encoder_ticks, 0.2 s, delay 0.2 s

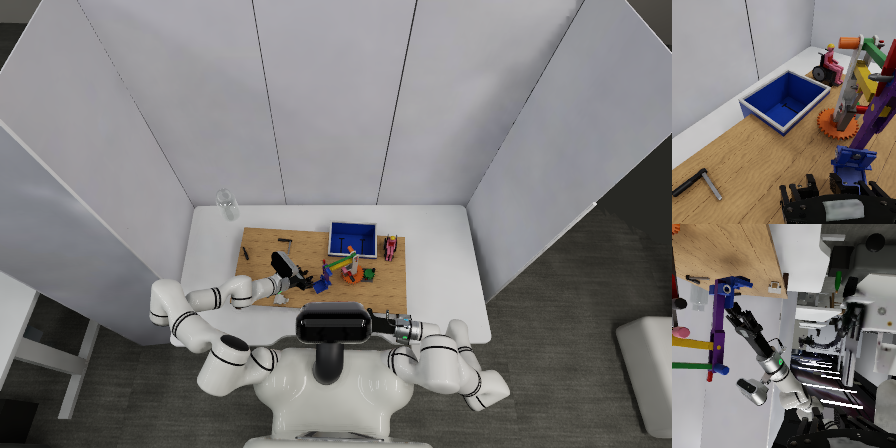R joints -12 97 -113 -75 -44 -83 227, 167 -55 305, 13 99 6, -98 14 -14, 20. L joints -38 -72 157 103 -18 -20 -48, 363 87 182, 46 -54 -71, -77 -64 -1, 22. Camera -162 13 1510, 48 -2 -87, -1 -100 2
1908,3154,760,1193,1546,1101,4633,20,1614,1230,3829,3223,1838,1824,1498,22

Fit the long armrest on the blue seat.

1908,3154,760,1193,1546,1101,4633,20,1728,1130,3692,3206,1943,1692,1437,18
